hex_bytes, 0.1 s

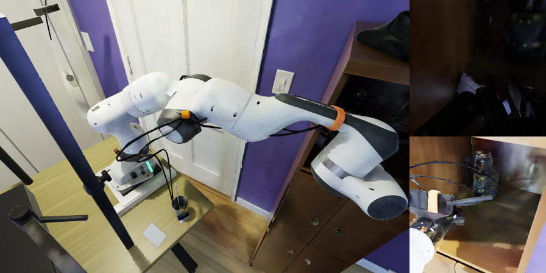R 466 481 514, 29 30 91, 95 1 -30, 25. Camera 811, 0 67 74, 100 0 0

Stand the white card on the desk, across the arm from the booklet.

7FB800801800800800B98
